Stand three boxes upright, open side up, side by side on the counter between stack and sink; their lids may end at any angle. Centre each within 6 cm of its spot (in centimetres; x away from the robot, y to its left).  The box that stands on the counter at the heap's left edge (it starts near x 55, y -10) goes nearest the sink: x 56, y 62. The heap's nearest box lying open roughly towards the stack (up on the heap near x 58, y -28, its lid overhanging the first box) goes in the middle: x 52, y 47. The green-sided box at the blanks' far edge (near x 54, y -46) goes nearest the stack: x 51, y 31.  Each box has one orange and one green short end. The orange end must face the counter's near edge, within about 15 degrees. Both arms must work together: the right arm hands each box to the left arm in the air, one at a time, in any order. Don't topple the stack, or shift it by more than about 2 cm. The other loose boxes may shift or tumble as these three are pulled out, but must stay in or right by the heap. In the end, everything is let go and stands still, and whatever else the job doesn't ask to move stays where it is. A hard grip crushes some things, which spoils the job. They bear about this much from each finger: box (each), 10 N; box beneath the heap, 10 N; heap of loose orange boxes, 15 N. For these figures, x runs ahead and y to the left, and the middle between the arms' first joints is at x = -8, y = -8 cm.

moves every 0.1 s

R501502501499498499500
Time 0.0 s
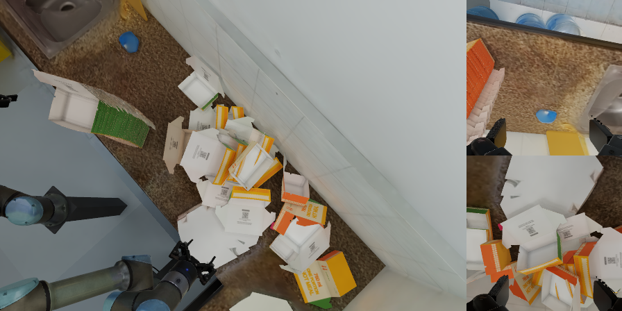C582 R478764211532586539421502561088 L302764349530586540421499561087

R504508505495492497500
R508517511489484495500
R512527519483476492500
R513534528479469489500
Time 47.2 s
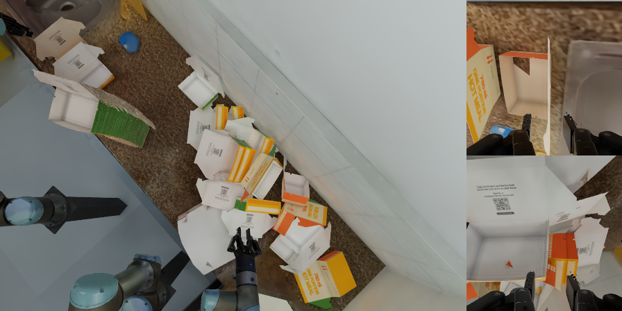C582 R512814222496555584410461521036 L276818435547588508436528572036

R502507506
R503513514
R504518521499500500500
R503522527
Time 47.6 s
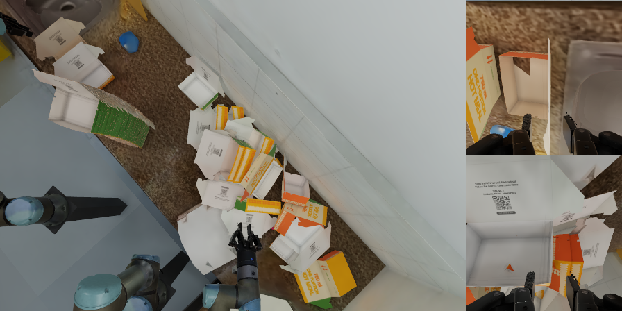C582 R513818228496555583410462521036 L276818435547588508436528572036

R501524530
R498524533
R496522534
R494520532500501500500
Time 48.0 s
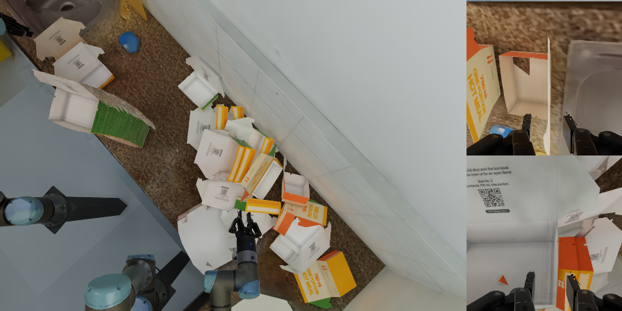C582 R513826238496555583410462522036 L276818435547588508436528572036

R493517528
R493513522
R494509514
R497504506
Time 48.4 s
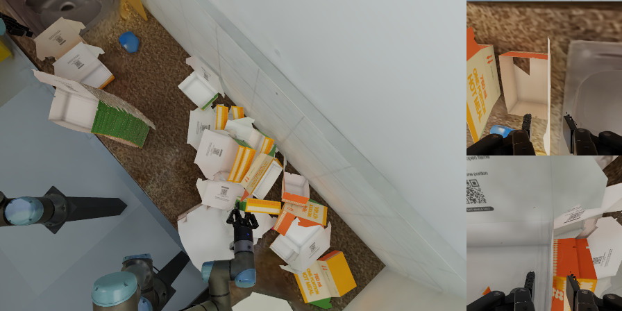C582 R511831247497555583410462522036 L276818435547588508436528572036

R499502502
hold
hold
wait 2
R500500500500500500464
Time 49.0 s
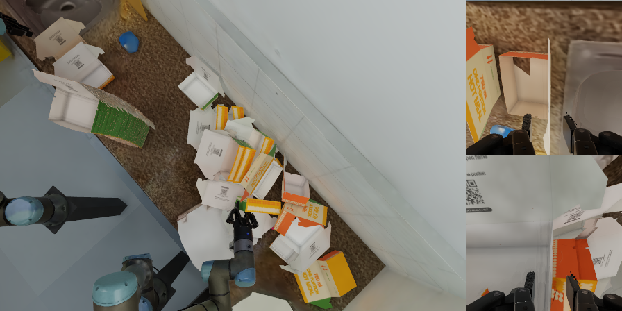C582 R511831247497555583410462522036 L276818435547588508436528572036

R500499500501500499464
R500499500501500499464 L500499500
R500499500500500500478
R500500499500500501493
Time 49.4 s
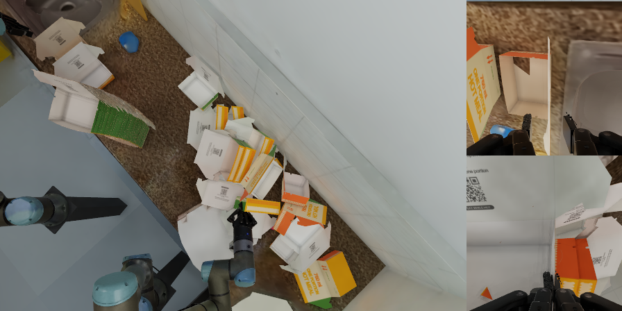C582 R511831247497555583410462522003 L276818435547588508436528572036

hold
R496495496 L504495497501501499500
R493491492499502500500 L507490494
R485482483498504501498 L515479486503502497500
